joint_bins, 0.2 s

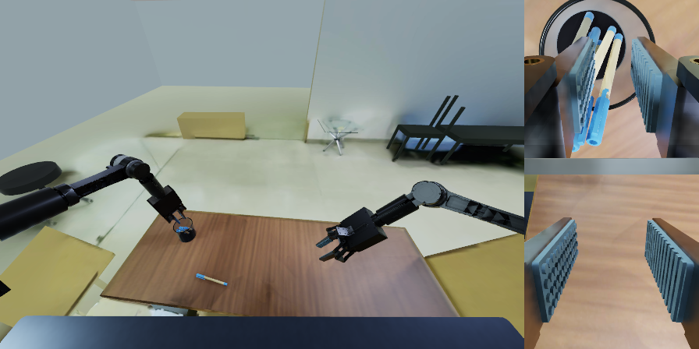R joints -16 18 -104 115 61 -70, 419 -206 222, 0 57 -82, 100 0 -1, 40. L joints 11 47 -65 99 -69 105, 623 390 136, 21 0 -98, 77 -62 16, 22. Torso joints 324. Base. Camera 106 -1 820, 78 1 -63, 0 -100 -1

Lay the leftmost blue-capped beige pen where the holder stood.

128 128 128 128 128 128 129 123 125 120 127 122 127 72 128 128 128 128
